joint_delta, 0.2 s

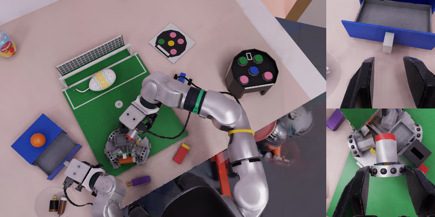R joints -92 -39 77 32 35 12 79, 319 -14 97, -18 49 -85, 94 35 0, 41. L joints -18 6 5 -31 -53 62 75, 313 204 43, 68 44 -58, 54 -84 -1, 33. Camera 93 36 915, 27 -17 -95, -52 -85 0

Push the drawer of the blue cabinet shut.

R512510503507498496486459 L501484512492522517482501
